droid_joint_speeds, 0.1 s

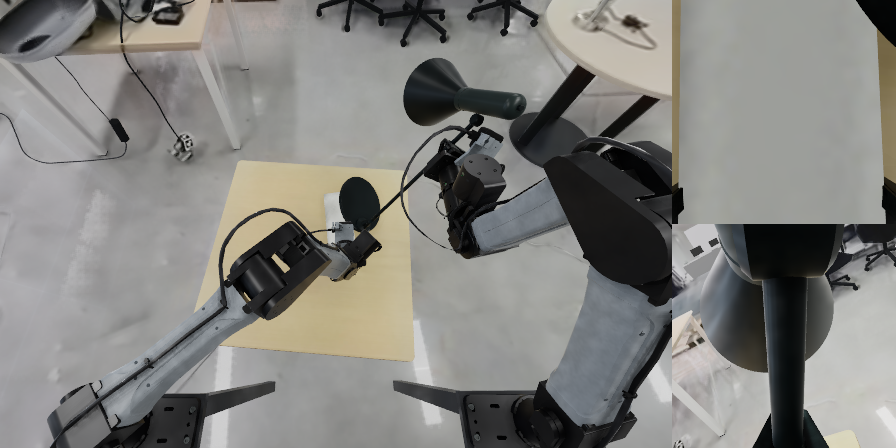R joints 12 126 45 72 16 26, 506 -249 377, 99 -7 -14, -12 -91 -41, 9. L joints -48 180 113 -1 -25 -46, 400 -28 19, 54 3 -84, 6 -100 0, 84. Camera 75 -5 854, 45 -1 -89, -1 -100 0

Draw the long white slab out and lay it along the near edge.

[0.00, 0.02, -0.01, 0.08, 0.03, 0.00, 1.00, -0.17, -0.22, -0.61, 0.25, -0.07, -0.21, 0.56]
